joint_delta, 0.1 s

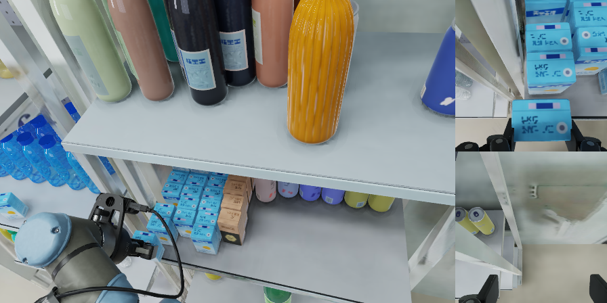R joints -74 -54 -112 -77 83 14, 377 -347 418, 48 -2 -88, -1 -100 2, 88. L joints -30 -51 -158 -49 71 59, 307 363 88, 40 -1 -92, -3 -100 0, 50. Camera 72 10 757, 61 26 -75, 25 -96 -12

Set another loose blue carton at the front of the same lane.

L490523480505503473460
